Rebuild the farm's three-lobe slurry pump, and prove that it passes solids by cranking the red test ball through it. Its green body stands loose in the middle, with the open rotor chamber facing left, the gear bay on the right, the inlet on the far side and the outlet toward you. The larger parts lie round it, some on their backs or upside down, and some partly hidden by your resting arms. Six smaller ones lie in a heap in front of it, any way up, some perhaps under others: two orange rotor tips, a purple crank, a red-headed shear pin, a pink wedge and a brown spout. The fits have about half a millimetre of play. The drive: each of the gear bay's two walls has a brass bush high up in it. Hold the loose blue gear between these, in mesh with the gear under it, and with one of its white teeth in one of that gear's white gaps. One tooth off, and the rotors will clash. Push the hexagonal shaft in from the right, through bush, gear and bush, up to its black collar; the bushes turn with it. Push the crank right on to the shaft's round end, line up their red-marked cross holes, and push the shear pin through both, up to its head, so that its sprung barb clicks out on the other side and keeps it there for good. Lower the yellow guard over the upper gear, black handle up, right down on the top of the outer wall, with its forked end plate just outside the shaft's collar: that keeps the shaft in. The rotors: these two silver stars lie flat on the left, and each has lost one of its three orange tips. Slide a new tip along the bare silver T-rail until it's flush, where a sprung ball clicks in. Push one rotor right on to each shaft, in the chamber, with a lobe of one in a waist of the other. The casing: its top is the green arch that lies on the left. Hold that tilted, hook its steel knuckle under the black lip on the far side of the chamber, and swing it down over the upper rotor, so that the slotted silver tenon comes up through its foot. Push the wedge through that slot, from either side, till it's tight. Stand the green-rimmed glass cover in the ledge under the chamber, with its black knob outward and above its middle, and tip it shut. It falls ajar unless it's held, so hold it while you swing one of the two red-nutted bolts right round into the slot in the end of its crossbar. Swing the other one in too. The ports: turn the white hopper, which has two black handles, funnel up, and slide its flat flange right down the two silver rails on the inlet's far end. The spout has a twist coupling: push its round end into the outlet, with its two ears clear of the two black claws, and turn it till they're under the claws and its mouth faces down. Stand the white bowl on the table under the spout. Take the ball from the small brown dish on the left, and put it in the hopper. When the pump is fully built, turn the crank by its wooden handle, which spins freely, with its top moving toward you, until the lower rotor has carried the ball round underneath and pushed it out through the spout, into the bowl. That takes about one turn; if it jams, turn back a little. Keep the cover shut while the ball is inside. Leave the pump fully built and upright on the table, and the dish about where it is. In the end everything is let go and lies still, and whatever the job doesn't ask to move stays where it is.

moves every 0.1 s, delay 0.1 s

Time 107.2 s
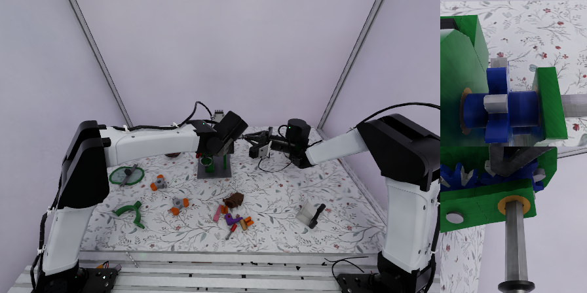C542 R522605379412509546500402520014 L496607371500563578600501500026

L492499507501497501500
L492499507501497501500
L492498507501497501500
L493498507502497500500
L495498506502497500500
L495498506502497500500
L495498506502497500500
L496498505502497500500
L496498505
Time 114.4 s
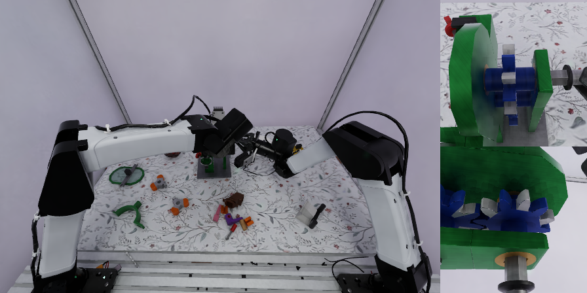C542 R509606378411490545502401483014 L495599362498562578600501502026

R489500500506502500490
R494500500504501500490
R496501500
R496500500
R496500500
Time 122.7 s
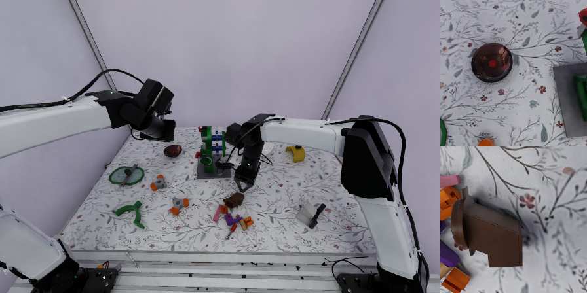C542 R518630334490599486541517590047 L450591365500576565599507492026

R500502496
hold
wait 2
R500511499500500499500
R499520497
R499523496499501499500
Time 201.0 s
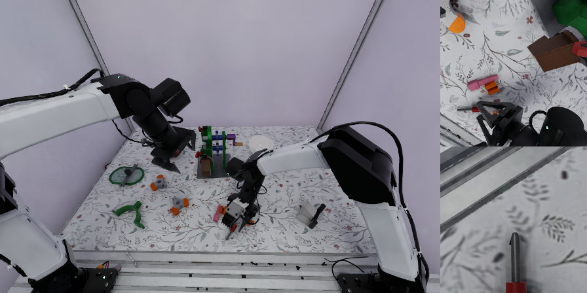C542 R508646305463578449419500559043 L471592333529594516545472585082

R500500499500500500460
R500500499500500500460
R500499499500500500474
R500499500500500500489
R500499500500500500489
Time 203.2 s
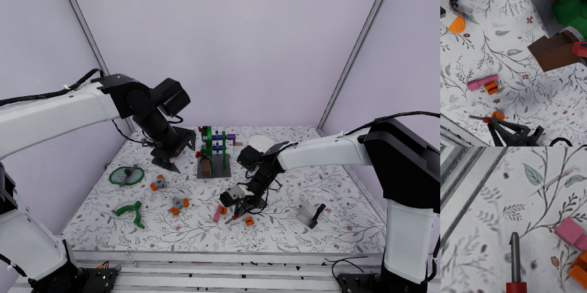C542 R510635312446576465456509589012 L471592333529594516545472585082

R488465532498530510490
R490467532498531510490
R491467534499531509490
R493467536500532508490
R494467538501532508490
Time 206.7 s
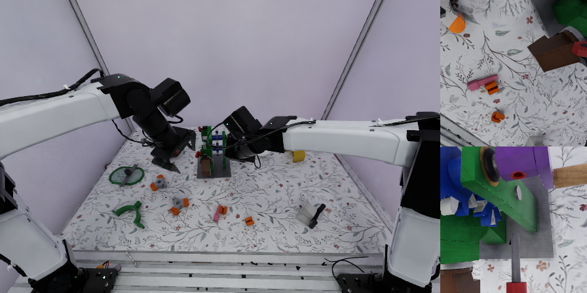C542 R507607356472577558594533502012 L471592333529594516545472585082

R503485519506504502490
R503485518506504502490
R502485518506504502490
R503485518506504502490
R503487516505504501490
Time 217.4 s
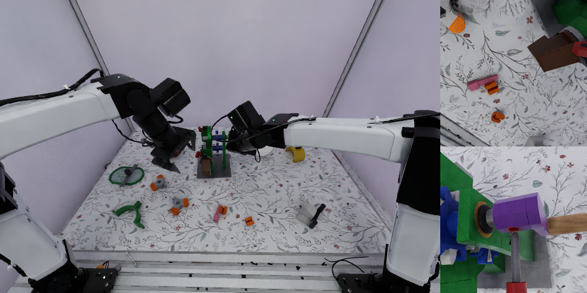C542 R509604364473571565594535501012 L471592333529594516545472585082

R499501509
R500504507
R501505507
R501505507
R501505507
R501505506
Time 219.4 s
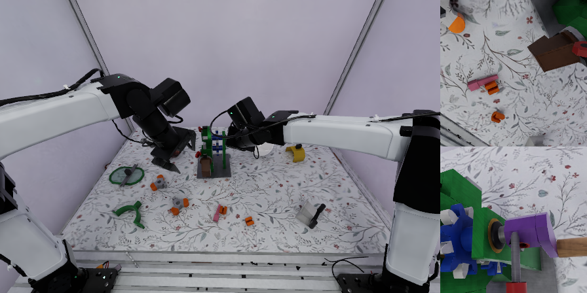C542 R508601367472569567593536502012 L471592333529594516545472585082

R506510491497501497490
R507510491497501497490
R507510491497501497490
R507510491497501497490
R506509491496501497490
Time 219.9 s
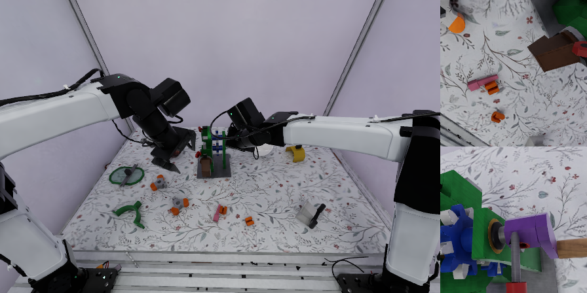C542 R508602367472568568593537502012 L471592333529594516545472585082

R506509492496501497490
R506507495497501498490
R501497502
R493483509505500505490
R490479511506500507490
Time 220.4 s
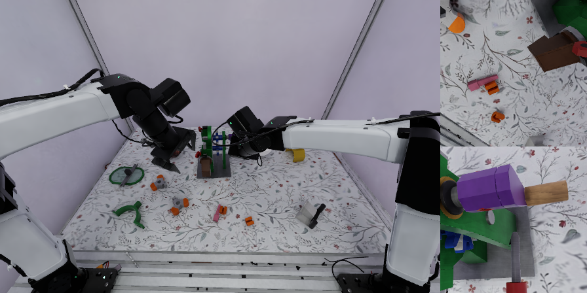C542 R512609362478576561596529498012 L471592333529594516545472585082

R500500500500500500490
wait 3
R500500500503500501490 L501499502506498497500
R499500500506500501490 L502497504513496493500
R498500500508500502490 L504495506519494490500
R497495501511500502490 L505486510524492487500
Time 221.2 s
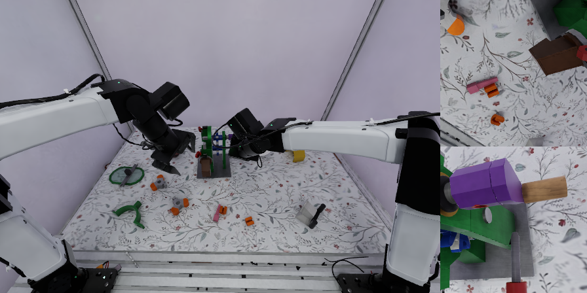C542 R513613361479576561596528498012 L470596333530593520543468584082

R494486502514500504490 L510480515528491485500
R492481502516499505490 L511481518529490485500
R491477502517499505490 L510485518522492489500
R492472503518499506490 L509486517516494492500
R492468504518499506490 L507486515510495494500
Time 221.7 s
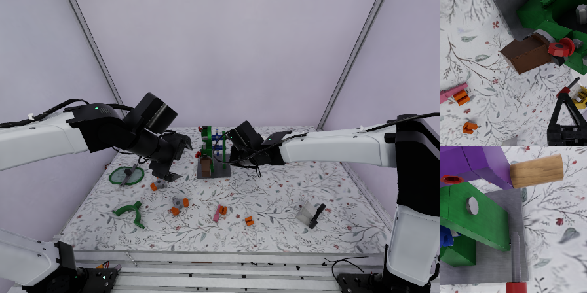C542 R513617361479571567596528500012 L472593334539581543533444576082

R493468504518499506490 L504491510507496496500
R493469505517499505490 L501494506505497498500
R493471505517499505490 L501495504504497499500
R493472505516499505490 L500496503503498499500
R493472505516499505490 L500496502503499499500
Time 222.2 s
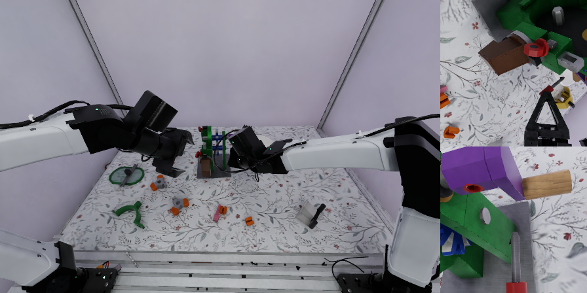C542 R512616362477563574595530503012 L473591337540578548530440574082

R493472505516499505490 L500497500
R493472504516499505490
R494474503513499504490
R495475501511499503490
R496475501509499503490
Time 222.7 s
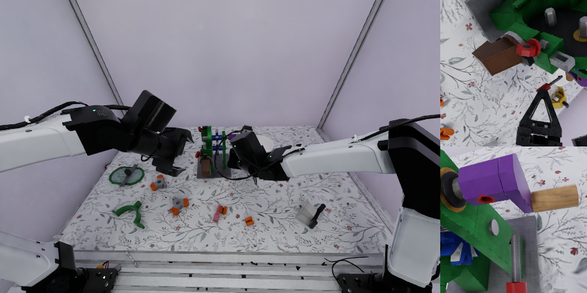C542 R511615363475554580594532507012 L473590337540577550528438573082

R497478499507499502490
R497480498506499502490
R498481498505499502490
R498483499504500502490
R500489500503500502490
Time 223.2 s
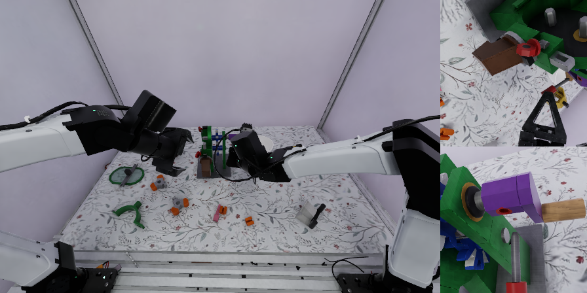C542 R510610363474549583594533510012 L473590337540577550528438573082

R501497501
R500504500
R501506500
R500505500
R500505500
R500504500
R500504500
R500504500
R500504500
R500504500
R500504501
R499504502
R499504503
R499504504
R498503505
R498503505
R498503505
R497503505
R497503505
R497503504
R497503504
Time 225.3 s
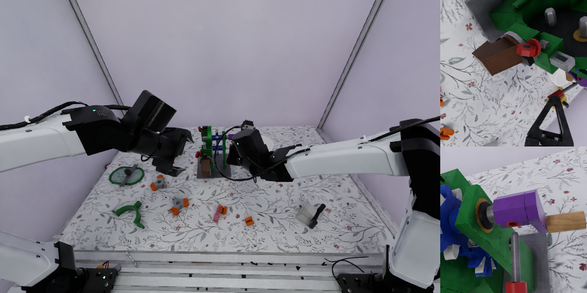C542 R510608363473547584593534511012 L473590337540577550528438573082

R497502504
R497500503
R498499502
hold
hold
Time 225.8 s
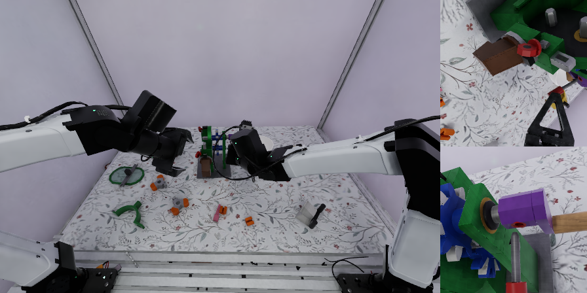C542 R508609364472547584593535511012 L473590337540577550528438573082

R502502500
R502502500
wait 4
R502500500
R502500500
R503500500
R503499501
R502499501
R502499501
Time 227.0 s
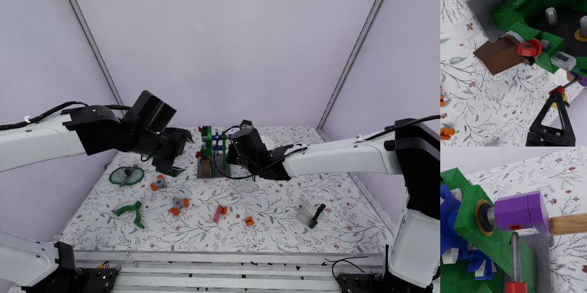C542 R509609365473548583593534511012 L473590337540577550529438573082

R501498501
R500498502
R500498502
R500497503
R499496503
R499496503
R498497502
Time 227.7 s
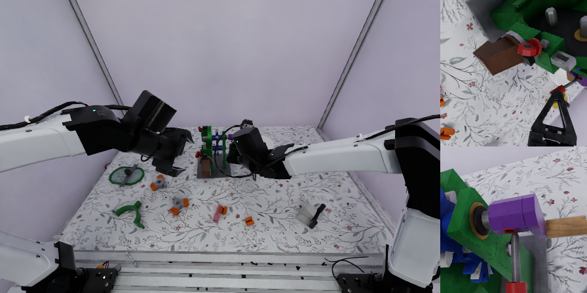C542 R510609365473548583594533511012 L473590337540577550529438573082

R498497502
R498497502
R499497502
R499497502
R499497501
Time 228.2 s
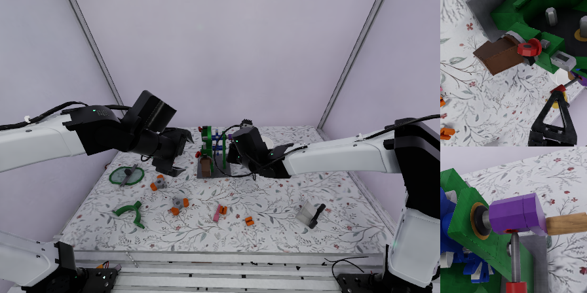C542 R510609365473549583594533511012 L473590337540577550529438573082

R499497501
R499497501
R499497501
R499497501
R499497501
R499497501
R500497501
R500497501
R499497501
R499496501
R498496501
R498495501
R498495501
R498495501
R498495501
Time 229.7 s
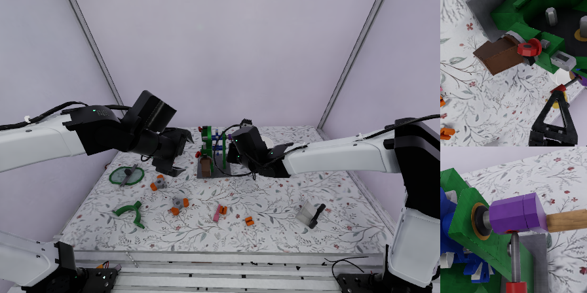C542 R509609365473549583594533511012 L473590337540577550529438573082

R498495501
R498496501
R498496501
R498496501
R498496501
R498496501
R502502499
R503504498
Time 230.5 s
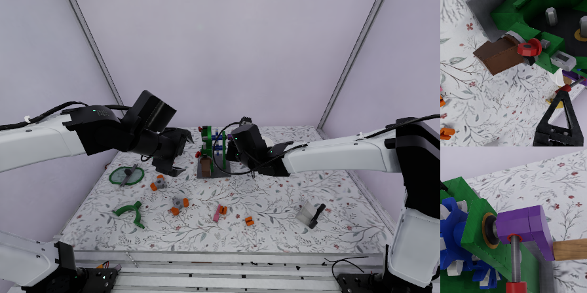C542 R508607366472547584593535511012 L473590337540577550529438573082

R503504499
R502504498
R502504498
R501504498
R501504499
R501504499
R501504499
R500504499
R500505500
R500505500
R499505500
R500505500
R500504500
R500504500
R500504500
R500504500
R500504500
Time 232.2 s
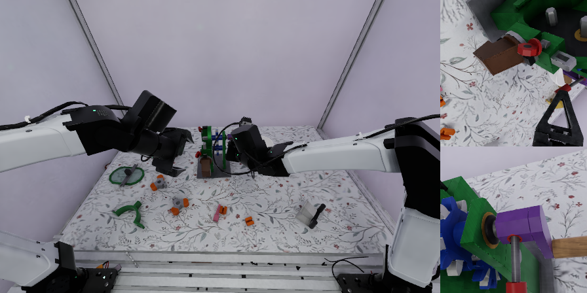C542 R508607366472547584593535511012 L473590337540577550529438573082

R500502499
hold
hold
hold
hold
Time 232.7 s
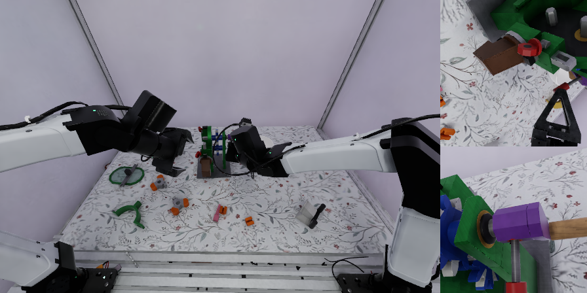C542 R509608367473548584594534511012 L473590337540577550529438573082

hold
hold
hold
hold
hold
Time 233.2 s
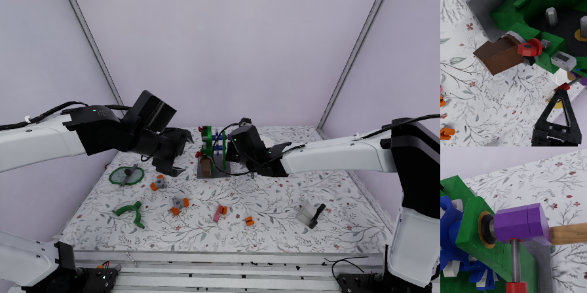C542 R508608367473547584594534510012 L473590337540577550529438573082

hold
R499500500
hold
R498500500
R497500500
R497500502
R498500503
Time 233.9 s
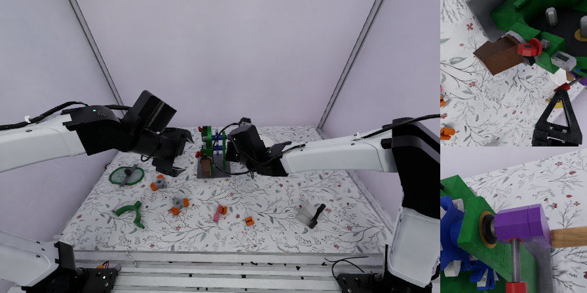C542 R508608366473548584594534510012 L473590337540577550529438573082

R499501504
R499501506
R499500507
R499500508
R499500509
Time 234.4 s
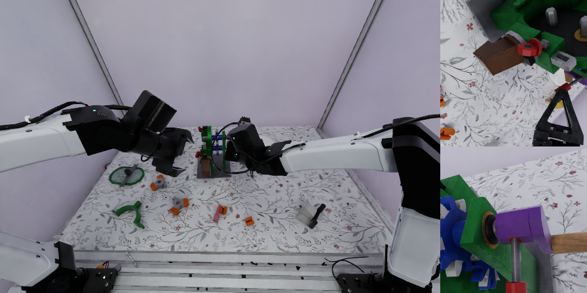C542 R508608366474549583594533510012 L473590337540577550529438573082

R499499510
R499498511
R499497511
R498497509
R497497508
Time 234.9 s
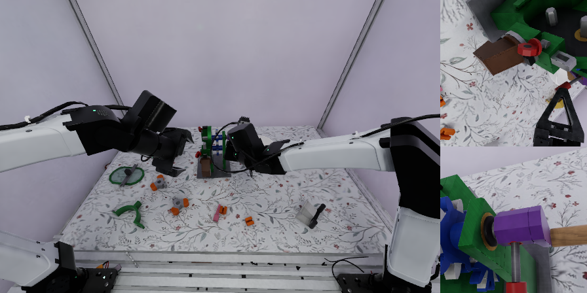C542 R508608367475549583594532510012 L473590337540577550529438573082

R497498507
R497498507
R497498507
R497498506
R497498504
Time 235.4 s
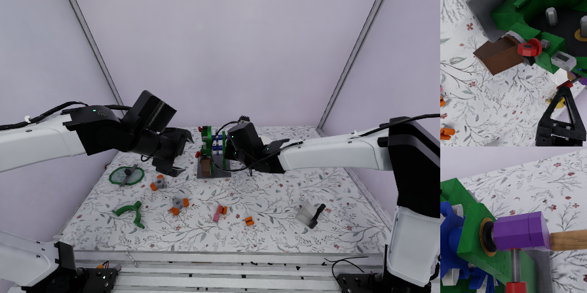C542 R508608368475549583594533509012 L473590337540577550529438573082

R497499502
R498499501
R498499500
hold
hold
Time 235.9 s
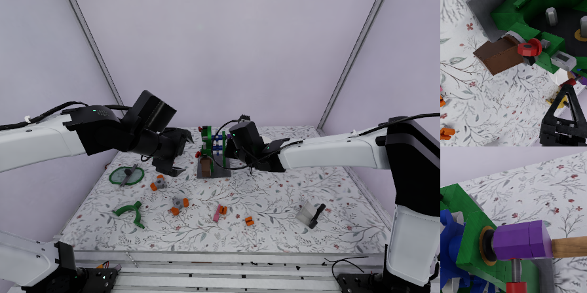C542 R508607370473548583593534510012 L473590337540577550529438573082

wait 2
R500499502
R500499503
R500498505
R499498506
R499497507
R499498506
